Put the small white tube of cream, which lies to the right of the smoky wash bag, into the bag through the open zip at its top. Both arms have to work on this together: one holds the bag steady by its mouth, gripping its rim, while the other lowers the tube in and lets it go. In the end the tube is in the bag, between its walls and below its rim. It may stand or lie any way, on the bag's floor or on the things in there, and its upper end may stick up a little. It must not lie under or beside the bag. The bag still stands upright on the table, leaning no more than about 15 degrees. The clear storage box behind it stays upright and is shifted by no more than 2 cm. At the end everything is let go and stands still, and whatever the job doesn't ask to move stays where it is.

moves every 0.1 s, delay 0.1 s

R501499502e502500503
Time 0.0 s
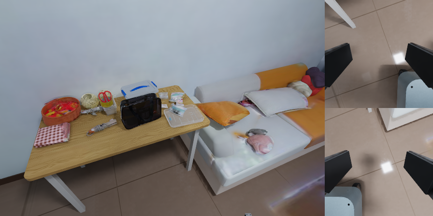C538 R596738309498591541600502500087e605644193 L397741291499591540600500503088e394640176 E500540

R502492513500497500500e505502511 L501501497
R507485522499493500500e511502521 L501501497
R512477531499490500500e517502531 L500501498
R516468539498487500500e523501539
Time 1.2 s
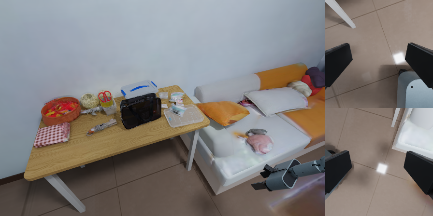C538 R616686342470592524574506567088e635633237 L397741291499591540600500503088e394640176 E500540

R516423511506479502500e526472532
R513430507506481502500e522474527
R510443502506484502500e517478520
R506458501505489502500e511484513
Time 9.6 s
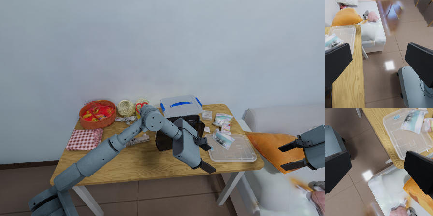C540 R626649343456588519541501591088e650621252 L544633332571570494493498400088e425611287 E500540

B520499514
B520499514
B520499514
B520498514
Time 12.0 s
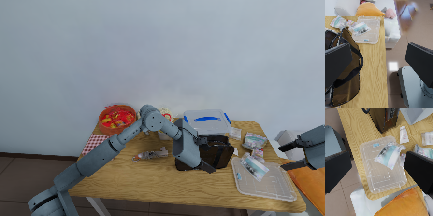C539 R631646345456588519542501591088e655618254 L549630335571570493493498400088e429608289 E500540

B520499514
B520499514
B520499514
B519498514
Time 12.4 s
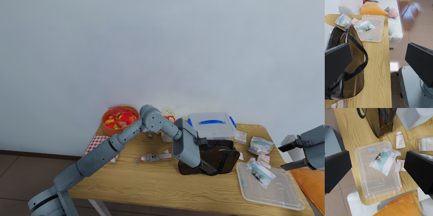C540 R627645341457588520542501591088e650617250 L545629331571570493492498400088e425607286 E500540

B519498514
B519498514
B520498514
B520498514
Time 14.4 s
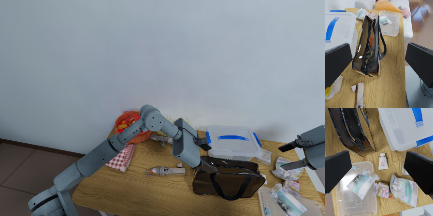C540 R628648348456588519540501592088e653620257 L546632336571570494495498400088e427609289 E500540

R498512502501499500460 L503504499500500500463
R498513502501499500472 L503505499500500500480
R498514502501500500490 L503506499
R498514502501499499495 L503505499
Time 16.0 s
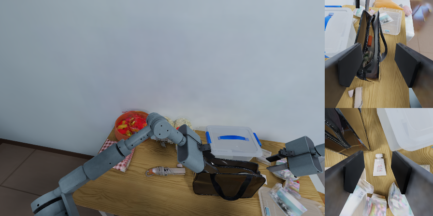C540 R624669353456587523538494593044e646627253 L550640336571570494494498400052e429610288 E500540

R498514502e490505501 L503505499
R496514502501499500500 L503506499
R497513502 L503505499
R498512501 L503504499
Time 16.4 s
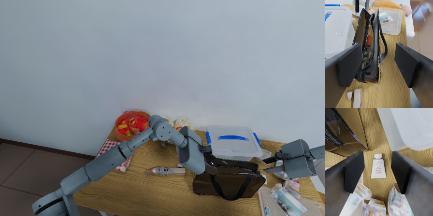C540 R623675354456587524536493593044e643628252 L551642335571570494494498400052e430610287 E500540

R499508501 L503503499
R499508501501499500500 L502503499
R499508502 L502503500
R498508501 L502504500
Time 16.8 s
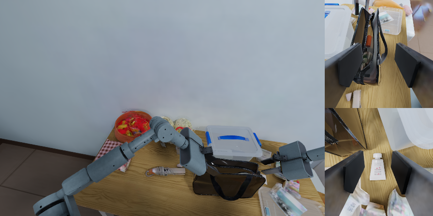C540 R623678355456587524536492593044e643629252 L552643335571570494494498400052e430610287 E500540

R498508501 L502503499
R499507501 L502503499
R499506501501500499500 L501502500
R499506501 L501502500
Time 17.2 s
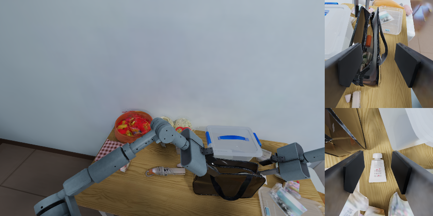C540 R623682355456587524536492593044e641630252 L553645335571570494494498400052e431611287 E500540

R499506500 L502502499
R499504500e494502502 L501502499
R499504500e493503502 L501501500
R498504501 L501501500
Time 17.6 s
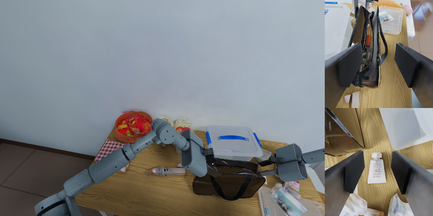C540 R622684356457587525536491593044e640631251 L553646335571570494494498400052e431611287 E500540

R499503501 L501501500
R500503500500499500500 L501502500
R500503500 L501501499499501500500
R499502501
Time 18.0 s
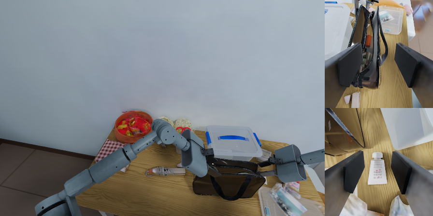C540 R622686355457587524535491593044e639631252 L554646335571570494494498400052e431611286 E500540

R499502500 L501501500
R499503500
R500503500
R500502500 L500501500
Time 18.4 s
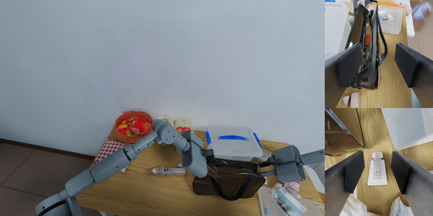C540 R622687355457587524535491593044e639631252 L554647335571570493493497400052e432611286 E500540

R499502501 L501501500
R499503501
R500503500501499500500 L501501500
R500502500
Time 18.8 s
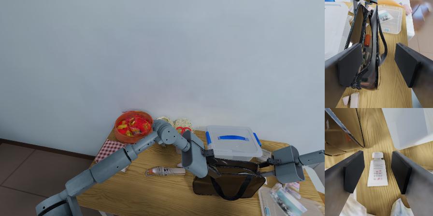C540 R622688356457587525535491593044e639631252 L554647335571570493493497400052e432611286 E500540

R500502500
Re495502501
Re495502501
hold
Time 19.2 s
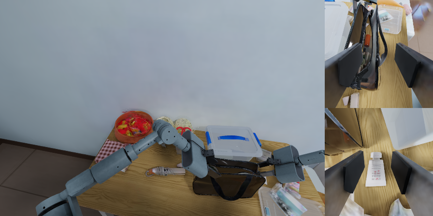C540 R622688356457587525534490593044e638632252 L554648335571570493493497400052e432611286 E500540

hold
hold
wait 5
R497505501499500500495 L500507500
R494510502499500499495 L499512500
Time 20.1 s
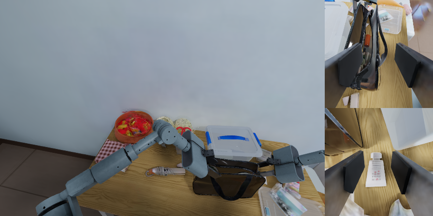C540 R621689356457587525534490593042e637632252 L554648335571570493493497400052e432611286 E500540

R494510502499500499495 L499512500
R494509502 L499511500501500501500
R495508502 L499510499
R496508501499501499500 L500509499
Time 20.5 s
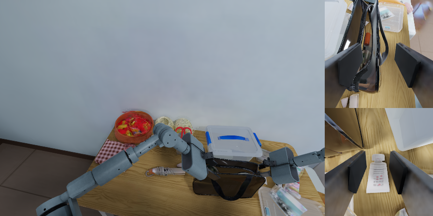C540 R619693356457587523534492594037e635632253 L554652335571570493493498400052e432612285 E500540

R496507501 L499508500
R496506501 L499507500
R497505501 L500506500
R498504501 L500506500
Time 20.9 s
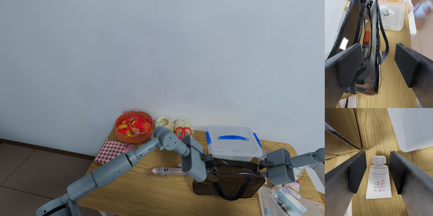C540 R618696357458588523535492593037e634633253 L554655335571571493493498400052e432613285 E500540

R498504501 L500506500
R498504501 L500505500
R498504501 L500504500
R498503501e493501504 L500504500
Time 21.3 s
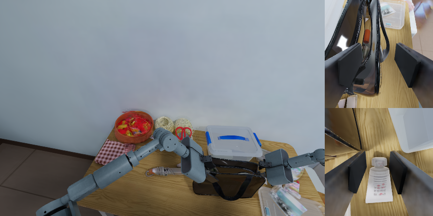C540 R617698357458588523535492593037e633633253 L554657335570571494493498400052e432613284 E500540

R498503501e493501504 L500504500
R498503501 L499504500
R499502500 L500503499
R499502501 L500503500
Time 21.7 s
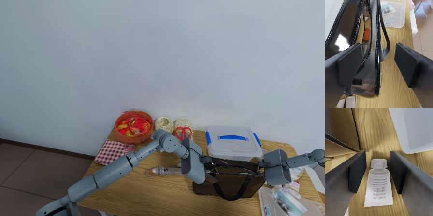C540 R616699358458588523535492593037e631634254 L554659335570571494493498400052e432613284 E500540

R499502501 L500502500
R499502501 L500502500
R499502500 L500503500
R499502500 L500503500
